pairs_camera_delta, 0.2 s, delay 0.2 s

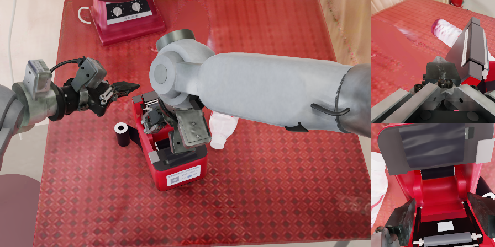R -31 6 934, -11 25 96, -94 28 -18, 66. L -101 -76 948, 75 -20 63, 56 70 -44, 0. Camera 914, 0 -53 -85

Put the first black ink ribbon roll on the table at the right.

R: position x=+0 y=+4 z=+10 rotation rx=+0.0 ry=+0.0 rz=+0.1 grip=-1 | L: position x=+0 y=+0 z=+0
